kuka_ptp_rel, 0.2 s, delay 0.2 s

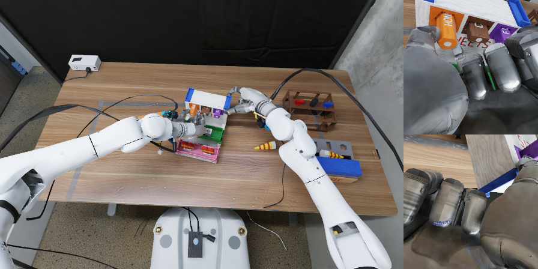R joints -34 -36 -27 -97 -22 -18 24, 658 -108 144, 11 49 -86, -98 22 0, 64, tips -70 -129 231, -69 -207 231, -28 -145 132, -7 -147 129, 13 -153 122. L joints -12 48 90 -104 142 -28 18, 634 41 125, 98 -17 -11, -20 -85 -49, 21, tips -65 152 217, -66 183 218, -33 152 123, -12 153 120, 8 159 113. Camera 157 1 848, 46 0 -89, 1 -100 0

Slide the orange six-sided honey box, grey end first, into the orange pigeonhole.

R: PTP_REL {A1 -0.07, A2 -0.03, A3 0.03, A4 -0.09, A5 -0.01, A6 -0.04, A7 0.00}
R: GRIP(49.0)
L: PTP_REL {A1 -0.06, A2 -0.25, A3 -0.06, A4 0.45, A5 0.09, A6 0.13, A7 0.22}
L: GRIP(5.5)
